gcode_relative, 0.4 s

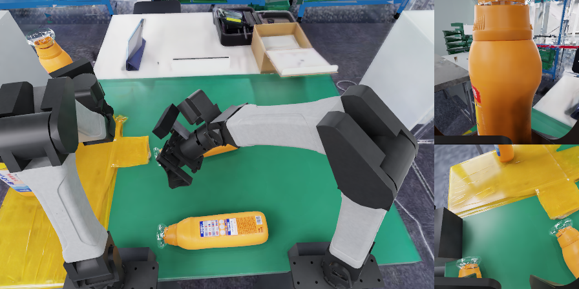R 233 112 151, -3 72 -70, 95 -20 -25, 74. L 489 426 208, 73 69 -2, 69 -73 -1, 62. Camera -92 30 736, 58 -3 -81, -3 -100 1

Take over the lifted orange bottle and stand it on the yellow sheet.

T1 G91 G1 X-39.8 Y-11.2 Z-21.0 A-9.2 B3.4 C6.3 S74.0
T2 G91 G1 X-14.2 Y37.3 Z-9.3 A-0.1 B-0.3 C11.2 S21.1
